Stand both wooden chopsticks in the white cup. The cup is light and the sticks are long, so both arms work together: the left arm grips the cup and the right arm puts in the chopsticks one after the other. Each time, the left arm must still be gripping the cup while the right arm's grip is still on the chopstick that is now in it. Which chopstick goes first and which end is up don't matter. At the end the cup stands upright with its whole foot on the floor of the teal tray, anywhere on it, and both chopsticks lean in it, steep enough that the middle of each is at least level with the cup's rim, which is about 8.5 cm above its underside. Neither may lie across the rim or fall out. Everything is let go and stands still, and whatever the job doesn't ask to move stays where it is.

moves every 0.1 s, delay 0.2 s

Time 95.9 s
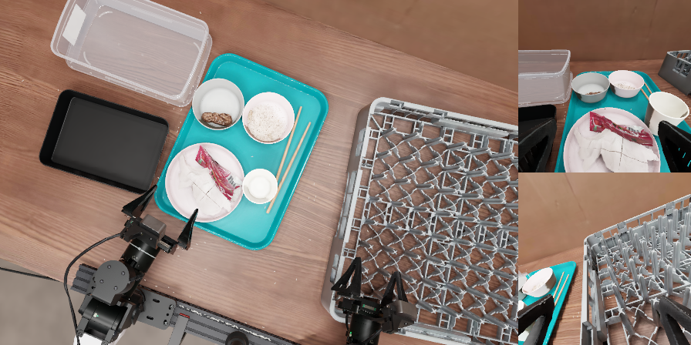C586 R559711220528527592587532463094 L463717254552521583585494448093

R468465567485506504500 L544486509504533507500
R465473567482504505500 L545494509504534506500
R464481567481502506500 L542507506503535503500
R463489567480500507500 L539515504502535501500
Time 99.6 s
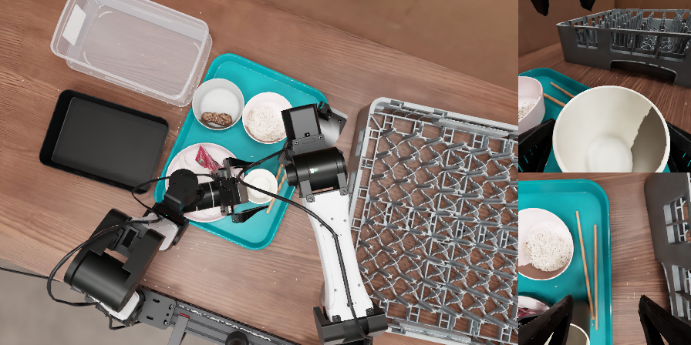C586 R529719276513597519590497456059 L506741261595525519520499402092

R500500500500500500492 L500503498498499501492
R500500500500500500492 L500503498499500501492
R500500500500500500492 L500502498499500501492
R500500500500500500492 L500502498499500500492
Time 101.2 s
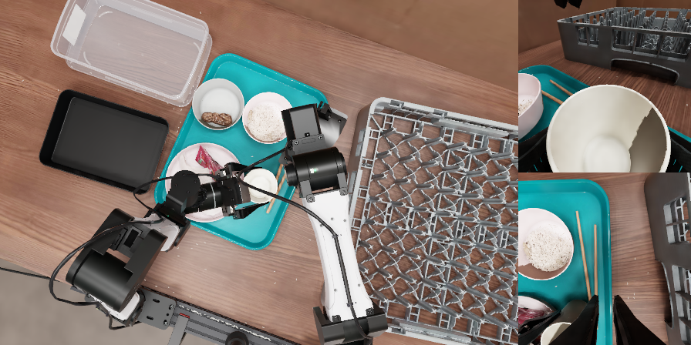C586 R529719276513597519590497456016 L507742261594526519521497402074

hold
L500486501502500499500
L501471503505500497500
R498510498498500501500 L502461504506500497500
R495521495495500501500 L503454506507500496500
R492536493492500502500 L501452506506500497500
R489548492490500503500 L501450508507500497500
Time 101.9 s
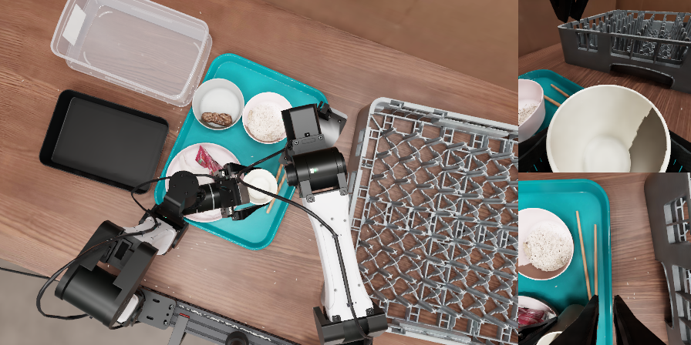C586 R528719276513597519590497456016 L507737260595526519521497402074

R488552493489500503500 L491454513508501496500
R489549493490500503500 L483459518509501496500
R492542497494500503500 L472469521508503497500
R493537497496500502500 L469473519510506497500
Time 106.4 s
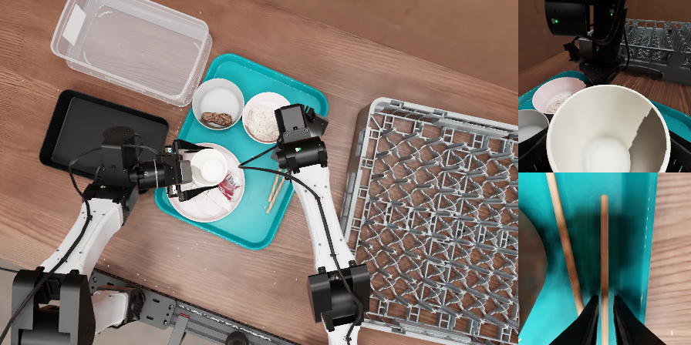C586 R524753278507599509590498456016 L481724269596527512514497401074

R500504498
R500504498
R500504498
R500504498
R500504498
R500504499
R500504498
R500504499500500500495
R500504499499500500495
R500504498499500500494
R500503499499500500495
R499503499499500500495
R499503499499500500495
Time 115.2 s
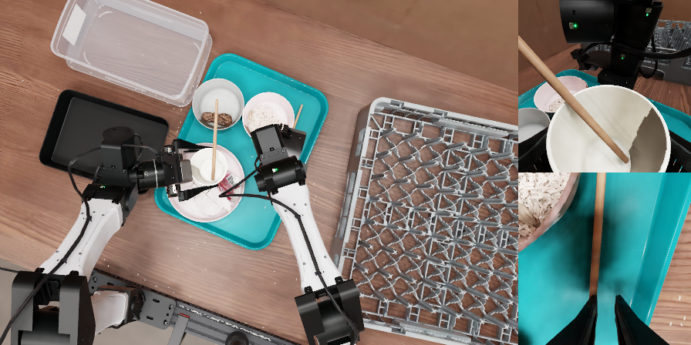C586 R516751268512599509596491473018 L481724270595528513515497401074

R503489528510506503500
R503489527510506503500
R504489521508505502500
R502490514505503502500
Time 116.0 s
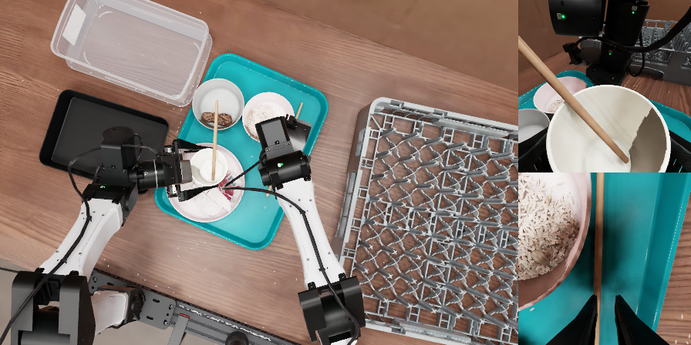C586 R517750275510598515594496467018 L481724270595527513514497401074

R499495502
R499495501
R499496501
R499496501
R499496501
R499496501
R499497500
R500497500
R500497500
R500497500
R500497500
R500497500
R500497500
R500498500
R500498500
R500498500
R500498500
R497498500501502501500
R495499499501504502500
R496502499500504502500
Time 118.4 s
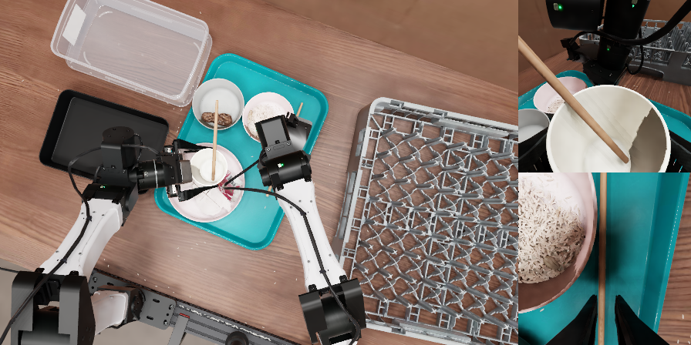C586 R517749276509598518594498465018 L481724270595527513514497401074

R500522498
R500523495497501500500
R500523493496501500500
R501524490494501500500
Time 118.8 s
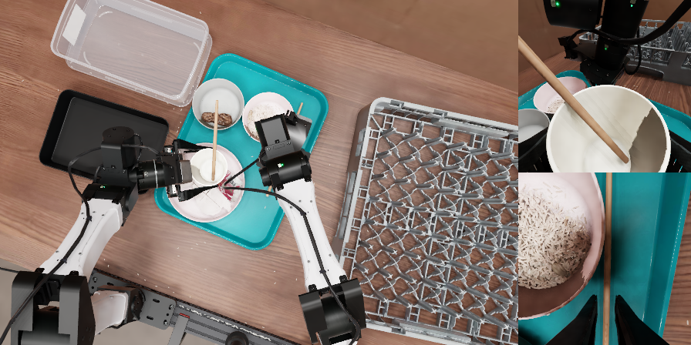C586 R516748278508597521594500465018 L481724270595527513514497401074

R501523490494501499500
R501522490494501499500
R501522490494501499500
R501522490494501499500
R501520491495501500500
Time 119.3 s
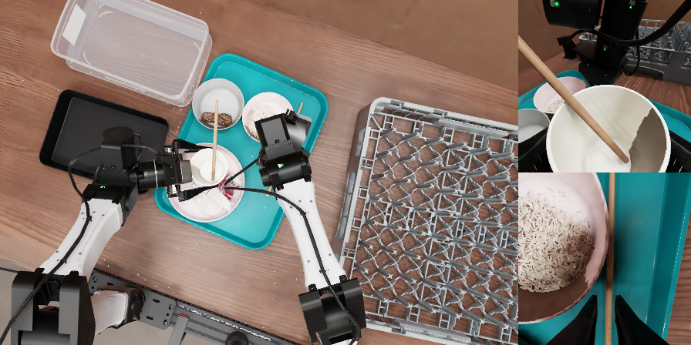C586 R516749279507597522594501465018 L481724270595527513514497401074

R501516493496501500500
R500507497
R499503500
R499503500
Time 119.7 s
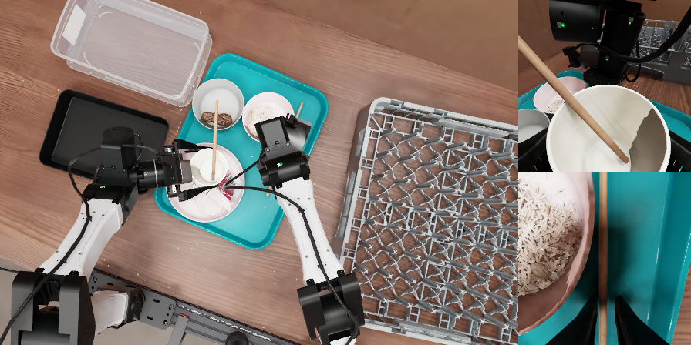C586 R517753276508598518593499464018 L481724270595527513514497401074

R499503500
R500503500
R500503500
R499503500
R499503500
R499503500
R499503500
R499503500
R499503500500500500495
R500503500500500500495
R500503500500500500493
R500502500499500500494
R500502499499500500495
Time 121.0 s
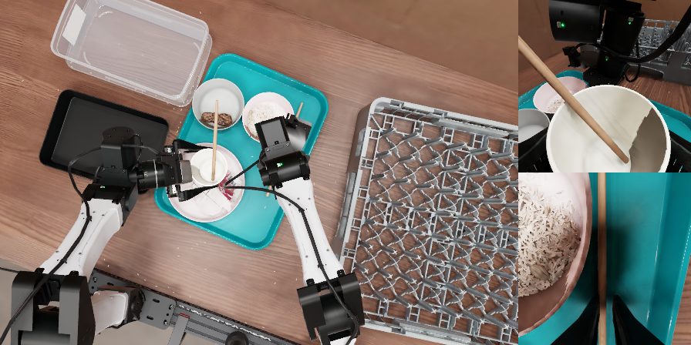C586 R517753277509598518593498464014 L481724270595527513514497401074

R499502499499499500495
R499502499499499501495
R499502499499499501495
R499502499499499500495
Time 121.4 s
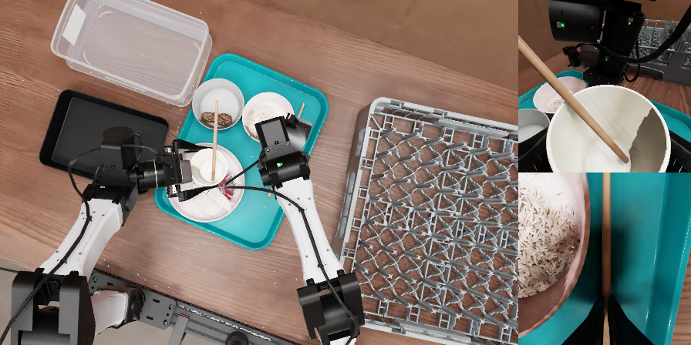C586 R517753277509598518593498463006 L481724270595527513514497401074

R498502499499499500495
R501486500502499501506
R505469501504500501500
R504446494510499499500
R503423488516498496500
R497405491527495498500
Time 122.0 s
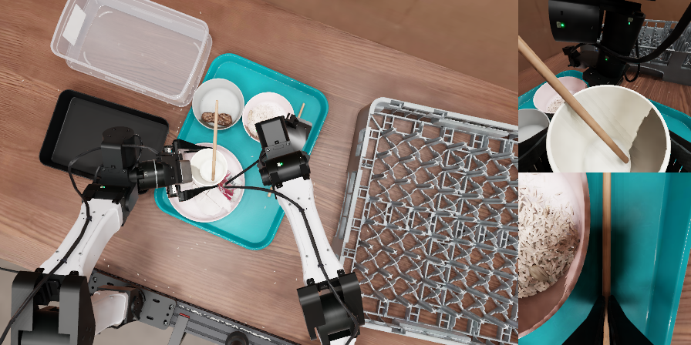C586 R517753276509598518593498463006 L481724270595527513514497401074

R489394502538492500500
R486400500540490501500
R488411495538490500500
R490420491536490500500
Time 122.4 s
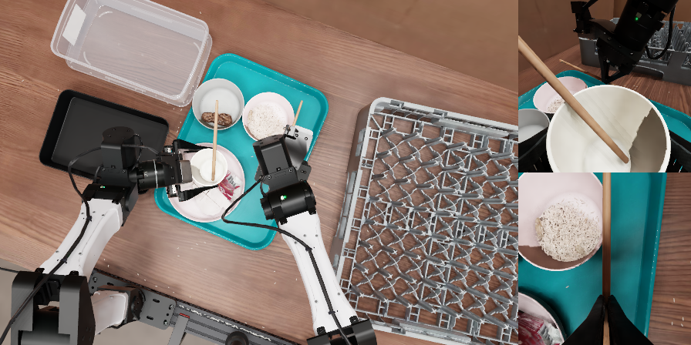C586 R514733273503591541595510470006 L481724270595527513514497401074

R491422490535490500500
R490420489536489501500
R490418489536489502500
R488419487536489502500
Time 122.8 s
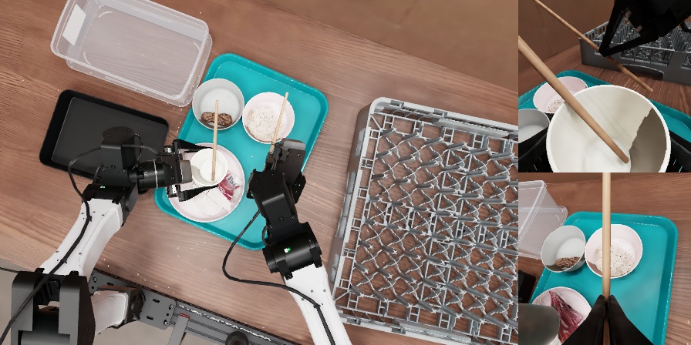C586 R507714273491569572596524488006 L481724270595527513514497401074

R486422486535488503500
R480429486535488503500
R475435487534488503500
R466450489532489502500
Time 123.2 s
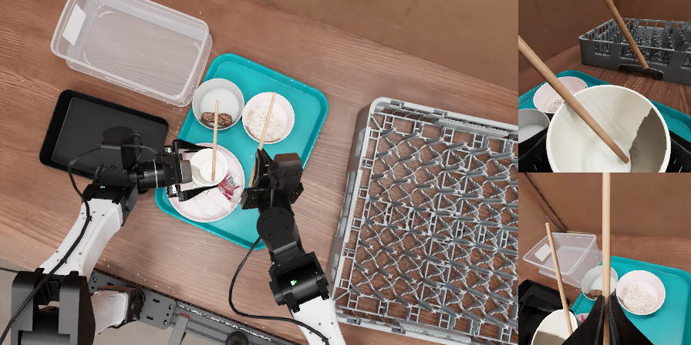C586 R502694273478536591595531511006 L481724270595527513514497401074

R460462492530490502500
R465491495522493500500
R474513497514496498500
R489521496508499498500
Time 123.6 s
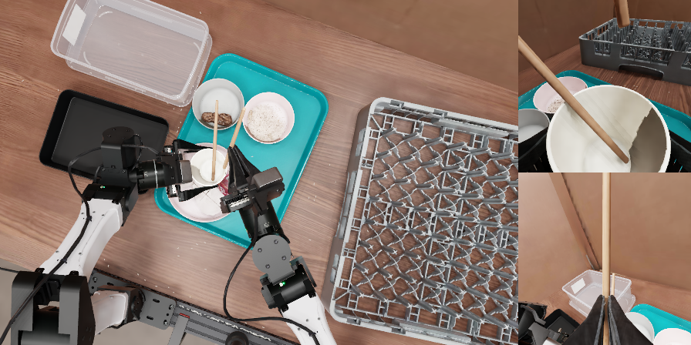C586 R489679272464498593589529535006 L481724270595527513514497401074

R498520495505501498500
R503519493504502499500
R504518493503502500500
R504520494502502500500
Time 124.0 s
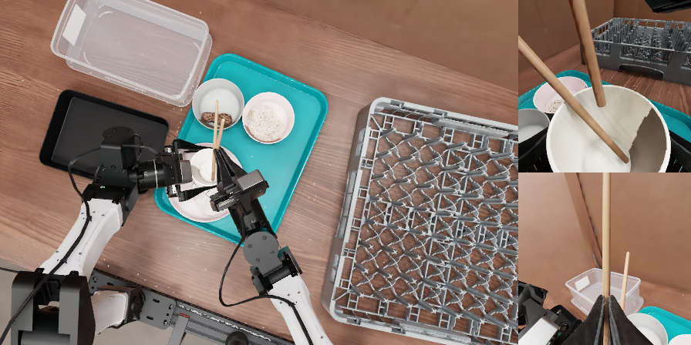C586 R484691273460492591588524540006 L481724270595527513514497401074

R504519494502502500500
R505518494503502500500
R505517495503502501500
R505516496503502501500
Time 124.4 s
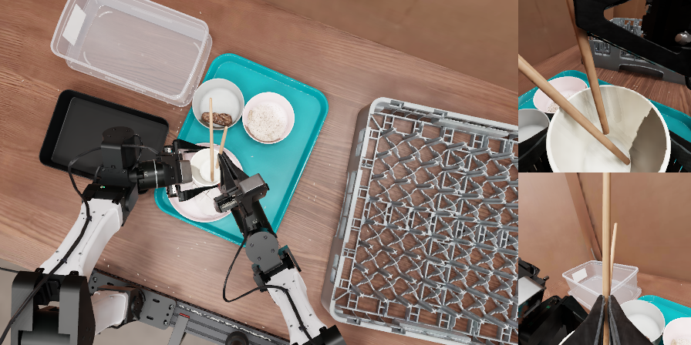C586 R485703272460492591588524540006 L481724270595527513514497401074

R506515496502502500500
R505504496502502500500
R505501497
R505498498 L501497500
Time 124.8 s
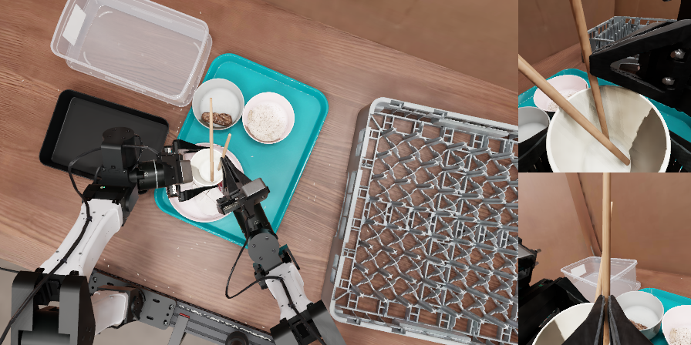C586 R485710271460489591588524541006 L481725270595528513515497401074

R504498498 L502496499
R504498498 L502496499
R505498498 L501497499
R504498498 L501497499
R504497499 L501497499
R503497499 L501497499
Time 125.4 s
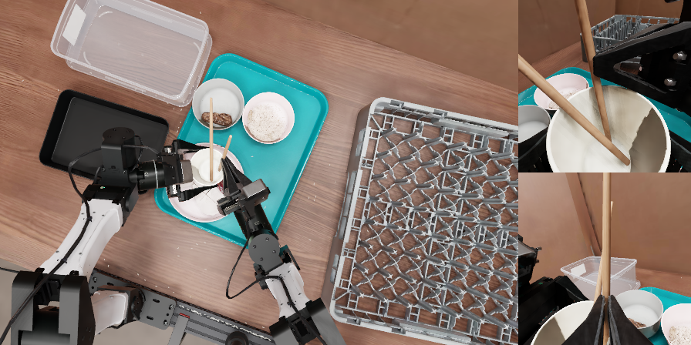C586 R485711270460489591588524541006 L481725270595529514515497401074

R502497499 L501497500
R502498500 L501498500
R502498500
R502498501
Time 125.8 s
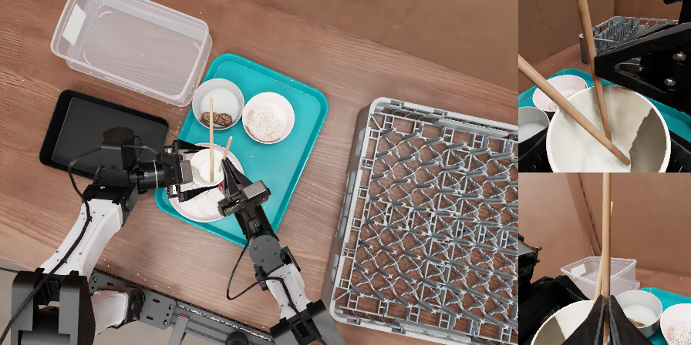C586 R485710270460489591588523541006 L481725269595528513515496401074

R501498501
R501498501
R501498501
R501498501
R501499501
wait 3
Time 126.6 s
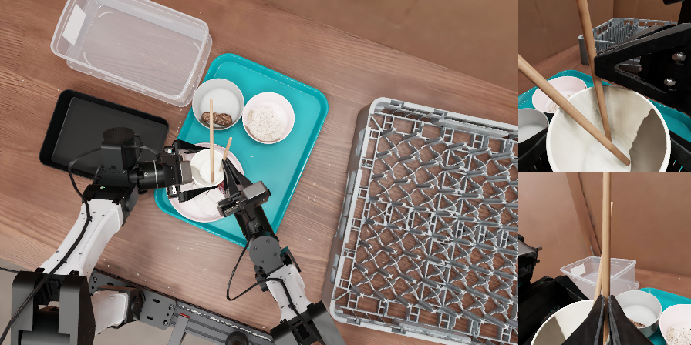C586 R486710270461489591588523541006 L481724269595527513514496401074

R501494500501500501514
R501490500502500501513
R505492487500499500508
R509492474499498500500
R520475463500501501500
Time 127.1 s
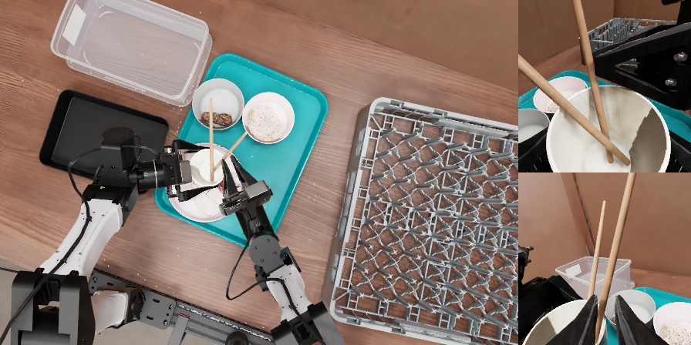C586 R487711270464491593590523537018 L481724269595527513514497401074

R527454459504504503500 L499502502
R534435457507508504500 L512506494496498502500
R538433457506510504500 L526510486492497503500
R541440458503511503500 L537514478489496504500
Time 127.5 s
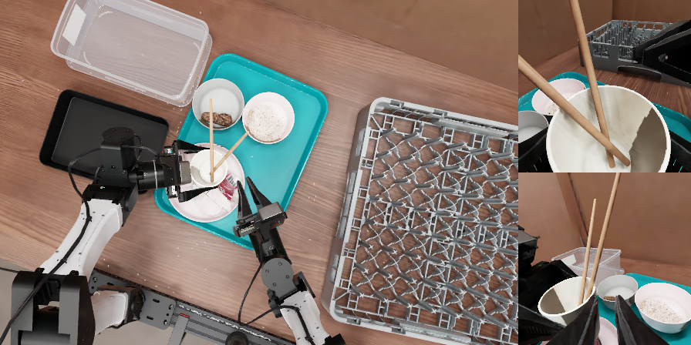C586 R496708258468498595593521532018 L482723270596525512513498401074

R542443459502512503500 L539518478487493504500
R537474463493511497500 L537516485489491505500
R532504468484509492500 L535515488490489505500
R517508481489505495500 L531518491492489505500
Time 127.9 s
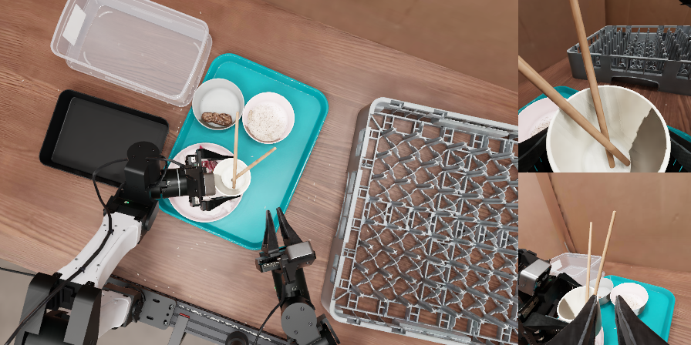C586 R511695244482505598597517517018 L495722264597523510510502401074

R504493493 L528522493492488505500
R496486500504499505500 L518535497491489506500
R494488500503498505500 L508548500490489507500
R494488500503498505500 L499552502492490507500
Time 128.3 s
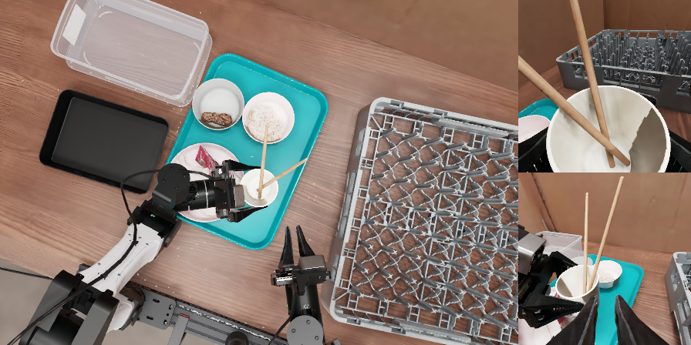C586 R518699237491521597599509507018 L508721259597522512512501401074

R494488500503498505500 L496548501494492506500
R495489500503498504500 L495543500495494505500
R496490501503498503500 L495540499495495505500
R496493501502498502500 L496536498496496504500
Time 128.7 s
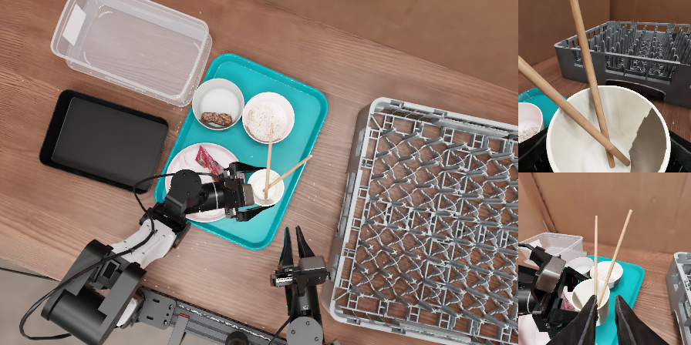C586 R518699237490520598599511508018 L510731260596523516517499401074

R497495501 L496532499498496504500
R498496501 L495526498497496504500
R499496501 L495521497496496504500
R499496501 L495516497497496504500
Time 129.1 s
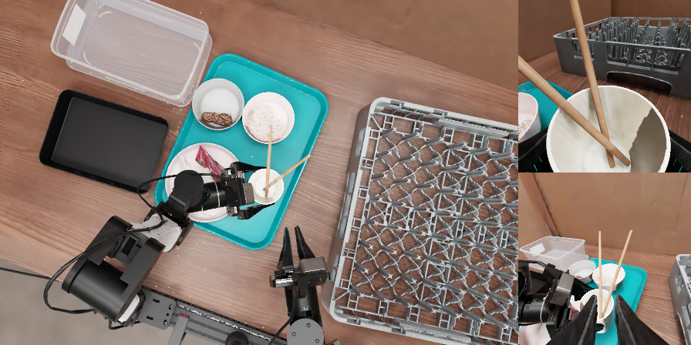C586 R517698237489518598599512509018 L510737261596523517517499402074

R500496501 L495516497496496504500
R500497501 L495517497496496505500
R500498501 L495517497496496505500
L496514498497497504500
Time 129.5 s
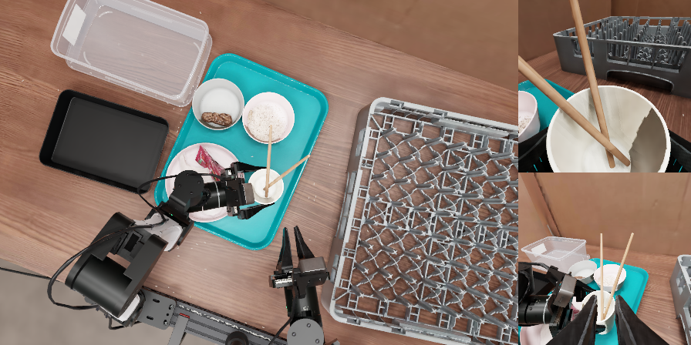C586 R517697237489518598599513509018 L510738261596523517518499402074

L497509499498497503500
L499505500
L500502500
hold
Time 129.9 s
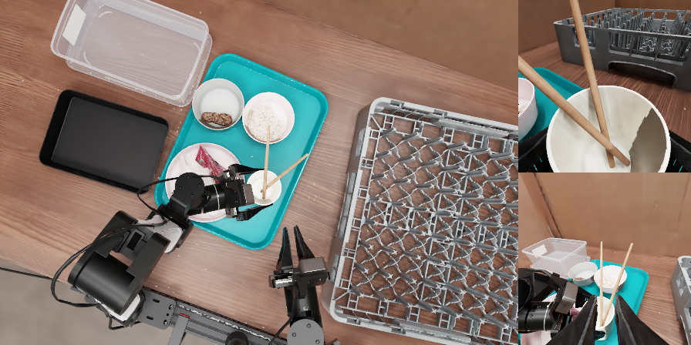C586 R517696237489517598599513509018 L509741260595526519521497402074

hold
hold
L500500500500500500519
L500500500500500500520
